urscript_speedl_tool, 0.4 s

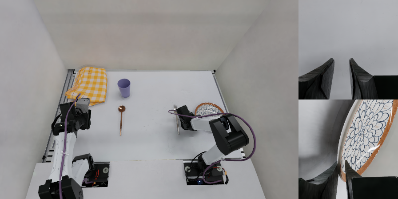R 347 922 464, 57 64 52, 53 -77 37, 9. L -322 816 412, 5 74 67, 99 3 -11, 26. Camera 950, 2 82 57, 100 -2 0

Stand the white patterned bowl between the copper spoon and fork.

speedl(in_tool([0.005, 0.039, -0.034, 0.01, -0.01, -0.01]), a=5) # right
rq_move(255) # right
speedl(in_tool([-0.002, 0.001, 0.003, -0.01, -0.02, -0.01]), a=5) # left
rq_move(185) # left
